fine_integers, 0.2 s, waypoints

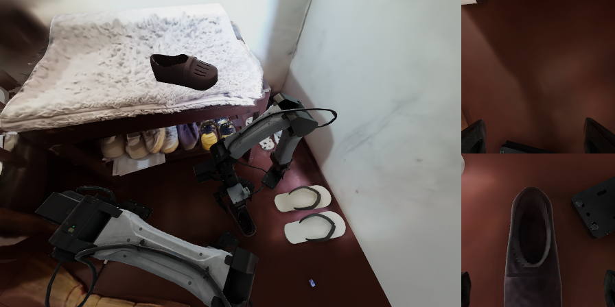R 47 39 112, -60 28 -75, 43 90 -1, 98. L 223 301 247, 24 7 -97, 31 -95 1, 71. Camera -21 189 750, 30 -42 -86, -79 -61 1
4678,3929,11227,-5383,-23701,-1950,9758,22314,30051,24729,-30511,-4797,-3823,7125

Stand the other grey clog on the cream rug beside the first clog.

4036,3738,9329,-4984,-23046,-1861,9820,22300,30028,24703,-30517,-4797,-3807,7219
